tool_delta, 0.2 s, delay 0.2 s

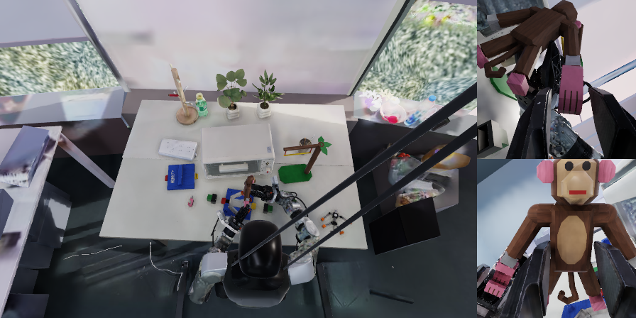R 39 1007 393, -93 -35 13, -6 48 88, 32. L 24 1002 318, 59 -26 76, 16 -89 -43, 26. Camera 1137, -1 88 47, 100 1 0

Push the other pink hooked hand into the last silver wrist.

R502501499499501499468 L513492456509495509517
